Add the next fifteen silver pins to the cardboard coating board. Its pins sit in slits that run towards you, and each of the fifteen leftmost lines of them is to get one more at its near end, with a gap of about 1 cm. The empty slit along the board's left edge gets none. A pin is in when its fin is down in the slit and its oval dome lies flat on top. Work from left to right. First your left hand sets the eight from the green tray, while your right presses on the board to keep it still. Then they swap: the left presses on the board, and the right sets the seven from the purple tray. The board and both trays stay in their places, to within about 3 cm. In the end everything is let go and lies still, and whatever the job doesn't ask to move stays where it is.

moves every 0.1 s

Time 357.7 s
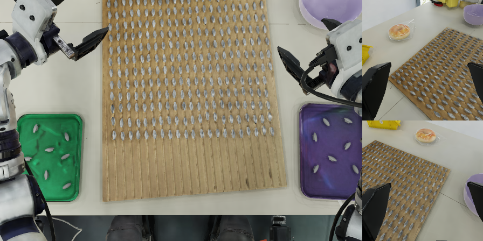C577 R550635316453537580584494553082e572635239 L464637324567528568569507428083e440633247

R499506491498493498460 L494503491497505504460
R497512482495486497460 L489506481494510509460
R496518474493481495460 L483509472491513512460
R494520470493480496460 L482511468491514513474
R493521467494480496462 L480512465492513513486
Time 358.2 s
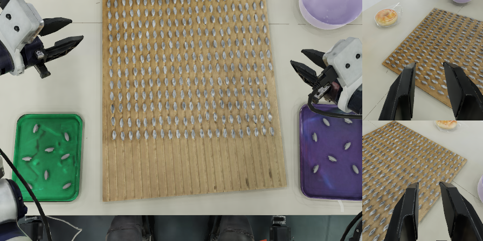C577 R550642307441547566571493570013e576634234 L458639315572543555557509418027e435629245

R492521467495480496478 L479514464492512512495
R493513476497486498500 L485510473494509509500
R494513476497486497500 L485508474495509508500
R495516473497486496500 L482510470495510509500
R496516475497487496500 L481509472495508509500e485487482
